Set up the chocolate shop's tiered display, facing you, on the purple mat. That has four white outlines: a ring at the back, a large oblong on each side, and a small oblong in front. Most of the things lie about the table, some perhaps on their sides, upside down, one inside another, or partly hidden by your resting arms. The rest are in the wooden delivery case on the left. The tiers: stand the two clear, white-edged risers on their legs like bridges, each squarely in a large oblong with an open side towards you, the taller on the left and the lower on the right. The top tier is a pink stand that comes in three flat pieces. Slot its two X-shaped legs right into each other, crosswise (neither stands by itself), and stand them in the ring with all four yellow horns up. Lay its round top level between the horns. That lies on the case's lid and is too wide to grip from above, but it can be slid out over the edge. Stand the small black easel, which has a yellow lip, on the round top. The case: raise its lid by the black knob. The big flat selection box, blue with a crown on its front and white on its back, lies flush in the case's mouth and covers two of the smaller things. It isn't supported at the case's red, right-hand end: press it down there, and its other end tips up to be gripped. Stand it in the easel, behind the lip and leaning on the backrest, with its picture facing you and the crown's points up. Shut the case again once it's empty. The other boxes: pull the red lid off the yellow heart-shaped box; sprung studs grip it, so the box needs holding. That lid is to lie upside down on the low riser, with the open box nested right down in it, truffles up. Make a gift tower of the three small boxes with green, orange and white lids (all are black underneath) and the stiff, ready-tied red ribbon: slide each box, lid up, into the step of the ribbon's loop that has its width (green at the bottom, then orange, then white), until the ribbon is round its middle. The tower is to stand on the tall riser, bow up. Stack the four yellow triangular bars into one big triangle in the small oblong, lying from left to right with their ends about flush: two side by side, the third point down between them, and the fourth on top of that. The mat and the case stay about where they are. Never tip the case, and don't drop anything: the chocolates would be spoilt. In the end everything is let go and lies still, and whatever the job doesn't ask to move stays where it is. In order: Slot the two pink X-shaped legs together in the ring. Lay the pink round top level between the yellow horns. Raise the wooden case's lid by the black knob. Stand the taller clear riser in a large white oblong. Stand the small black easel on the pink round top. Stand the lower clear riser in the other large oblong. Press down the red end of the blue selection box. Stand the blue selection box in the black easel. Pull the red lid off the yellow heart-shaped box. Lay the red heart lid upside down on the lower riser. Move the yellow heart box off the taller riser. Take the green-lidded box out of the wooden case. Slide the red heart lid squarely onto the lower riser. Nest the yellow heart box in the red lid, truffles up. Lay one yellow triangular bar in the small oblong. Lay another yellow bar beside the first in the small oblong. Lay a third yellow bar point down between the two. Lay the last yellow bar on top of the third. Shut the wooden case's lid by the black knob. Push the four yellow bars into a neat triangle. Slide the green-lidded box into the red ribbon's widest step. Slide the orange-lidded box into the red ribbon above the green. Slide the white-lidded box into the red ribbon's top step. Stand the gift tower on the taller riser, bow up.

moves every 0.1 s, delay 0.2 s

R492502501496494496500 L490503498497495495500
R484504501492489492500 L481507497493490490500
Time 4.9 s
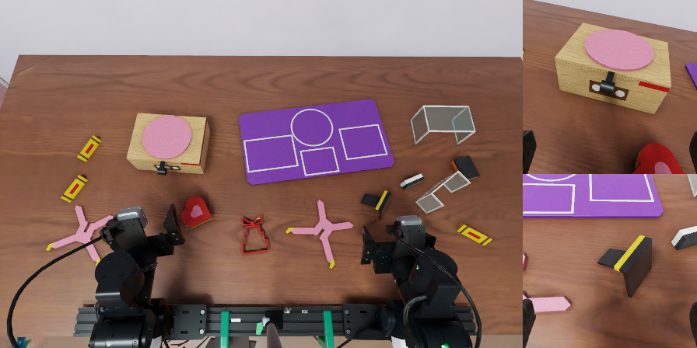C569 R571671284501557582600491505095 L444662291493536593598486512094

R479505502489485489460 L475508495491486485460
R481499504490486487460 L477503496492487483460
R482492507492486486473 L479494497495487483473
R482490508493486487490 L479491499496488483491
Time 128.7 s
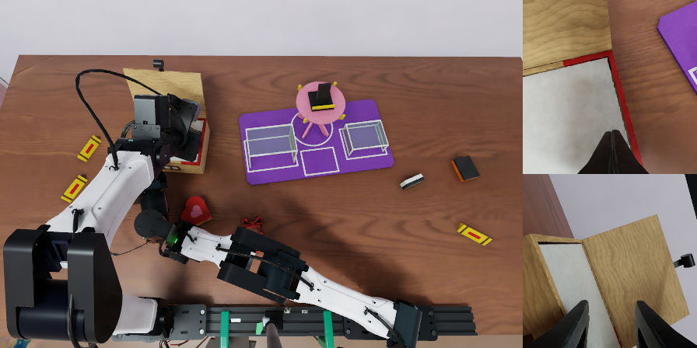C569 R431673326475492597534406501029 L460670339520580557595499467000

R494492500503501501500
R493492500503501501500
R492492500503501501500
R495492500502501501500
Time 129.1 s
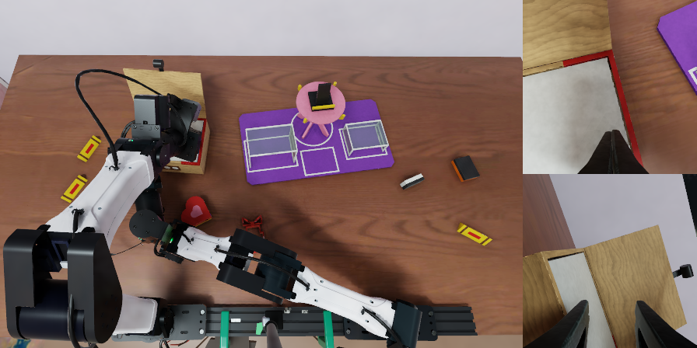C569 R428673327475491596531405499029 L460670339520580557595499467000

R498492499502501502500
R500492499502501503500
R501491500502502504500
R501492500501502504500
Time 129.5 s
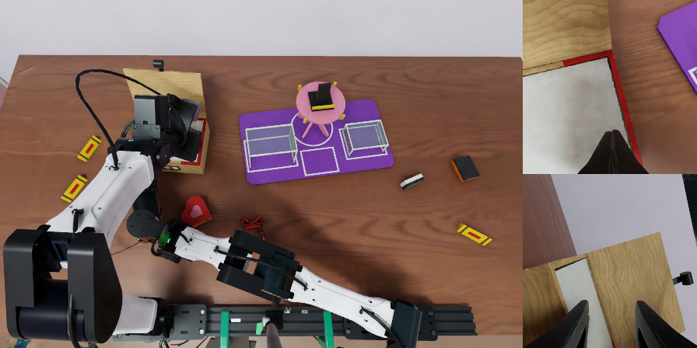C569 R426673327474490596528404498029 L460670339520580557595499468000

R501491500501502505500
R502492500501502504500
R502494500501501503500
R502499500
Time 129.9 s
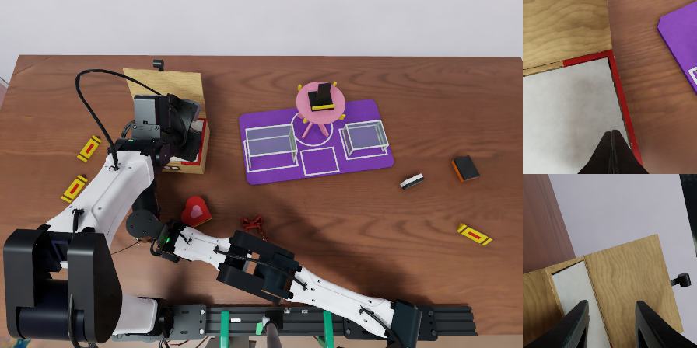C569 R426672327474489596530405497029 L460670339520580557595499468000

R502500500
R502501501
R501501501
R501501500
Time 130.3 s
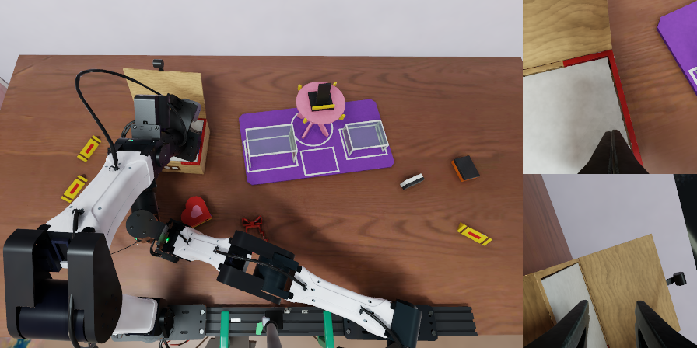C569 R426671326474488596532405496029 L460670339520580557595499468000

hold
R499505499 L500505500
R497510498 L500511500
R497509498 L500516500
R498505498 L500520498
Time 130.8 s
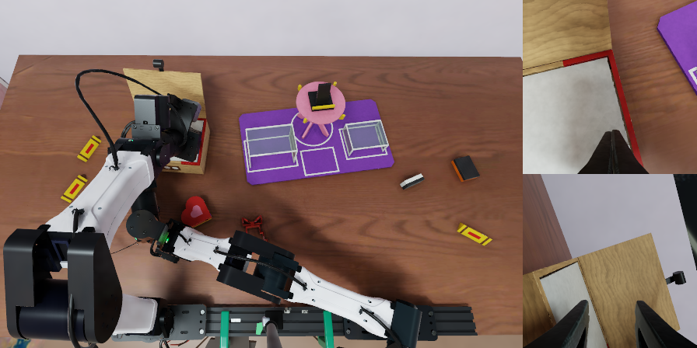C569 R426671326475488596532405496029 L460670339520580557595499468000

R498499498 L500519498
R498495499 L501518498
R498495500 L501513499
R498495500 L501511499
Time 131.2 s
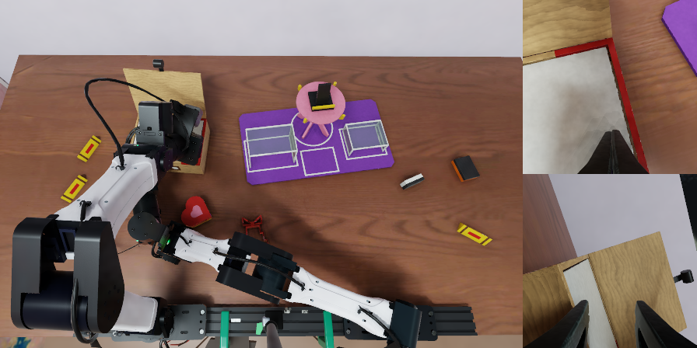C569 R426675326475489596530405497029 L460676338520580557595499468000

R499497499 L500509500
L500510500
L500510498
L500513497
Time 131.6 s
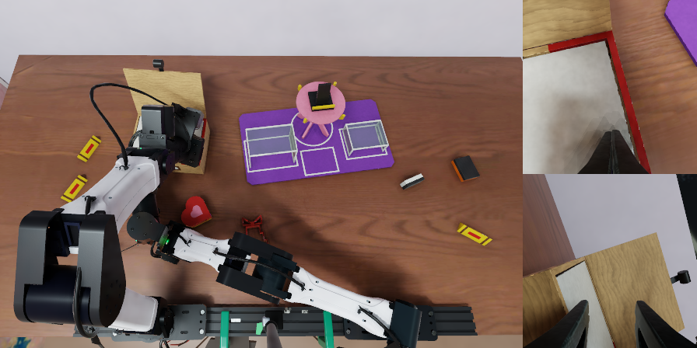C569 R425673326475488596532405496029 L460678339520579557595499468000

L500514497
L500514496
L499511496
L499508496
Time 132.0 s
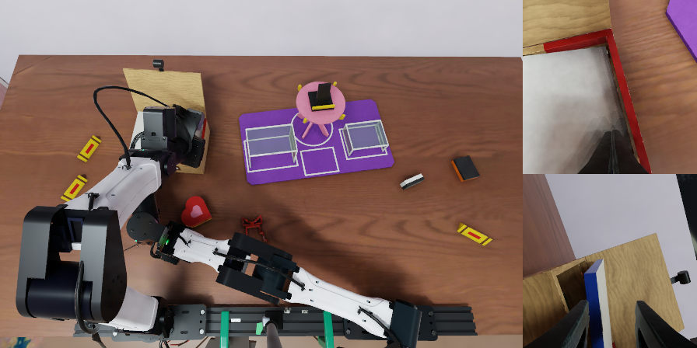C569 R425673326475488596532405496029 L460680339520579558595499467000

L499507496
L499507497
L499507497
L499506497
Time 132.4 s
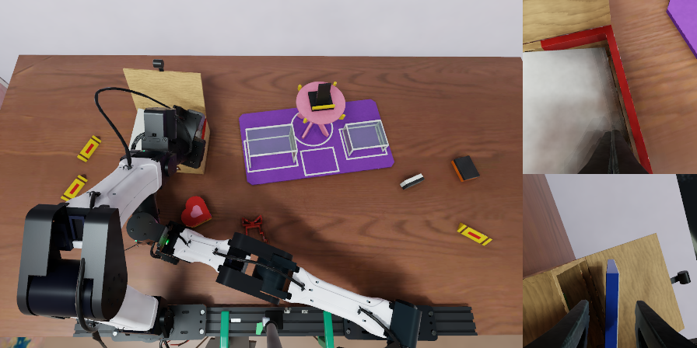C569 R425673326475488596532405496029 L460681339520579558595499467000

L499507496
L499506497
L499506496
L499506496
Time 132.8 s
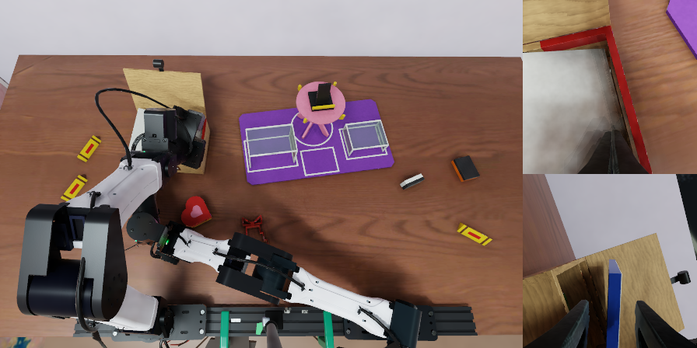C569 R425673326475488596532405496029 L460681339521579558594499467000

L500506497
L499506497
L500505497
L500505497
L500505497
L500505497
L500505497
L500505497
R500500502499499502500 L500505497
R500501504498499503500 L500505497
R499500506498499503500 L500505497
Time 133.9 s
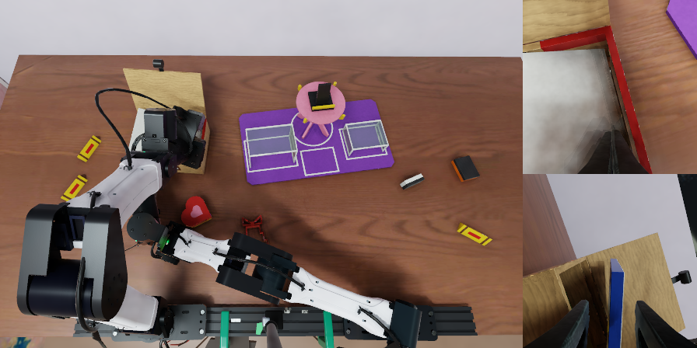C569 R425674326474488596531405496029 L460681339521579558594499467000

R499497507499500503500 L500505497
R498495507500500503500 L500505497
R498493508500500504500 L500505497
R497493512500500504500 L500505497
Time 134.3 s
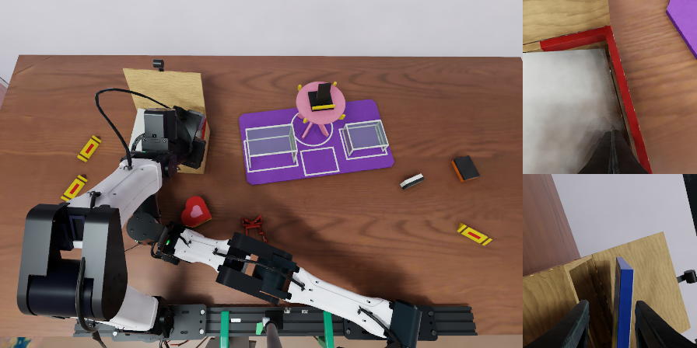C569 R425675326474490596531405498029 L460681339521579558594499467000

R498495514500500503500 L500505497
R499496517500500503494 L500505497
R499500517500499502494 L500505497
R498501515 L500505497
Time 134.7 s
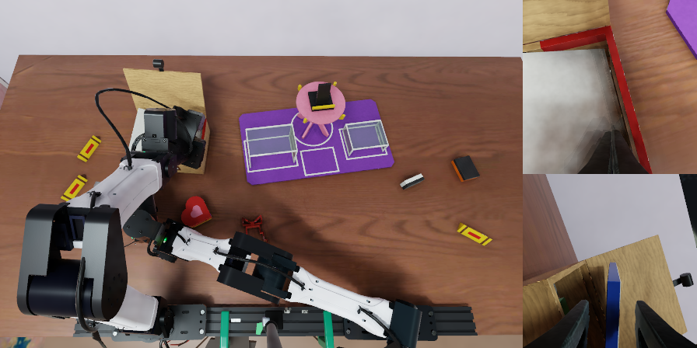C569 R424672327475489596532405498028 L460681339521579558594499467000

R498502511 L500505497
R497501511 L500505497
R497500512 L500505497
R498500512 L500505497
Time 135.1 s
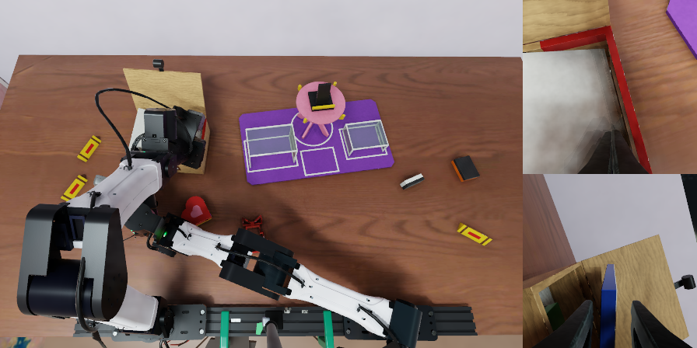C569 R424672330475489596532405498024 L460681339521579558594499467000

R499501511 L500505497
R499502508 L500505497
R499503506 L500505497
R499503506 L500505497
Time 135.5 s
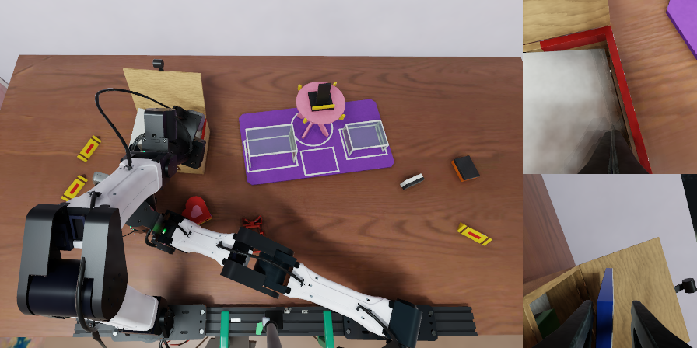C569 R424671332475489596532405498024 L460681339521579558594499467000

R499503506 L500505497
R500503505 L500505497
R501502504 L500505497
L500505497
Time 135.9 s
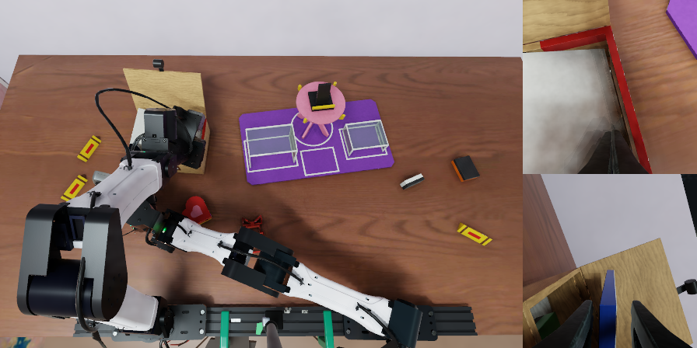C569 R424672333474489596533406498024 L460681339521579558594499467000

R499498500 L500505497
L500505497
L500505497
L500505497
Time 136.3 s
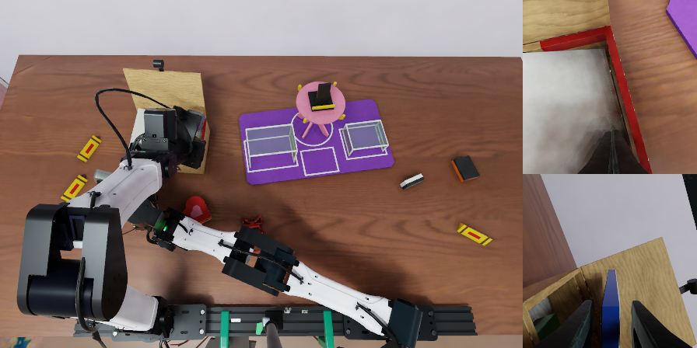C569 R424672334474489596534406498024 L460681339521579558594499467000

L500505497
R500501499500501500476 L500505497
R500501499500501500476 L500505497
R500501499500500500492 L500505497
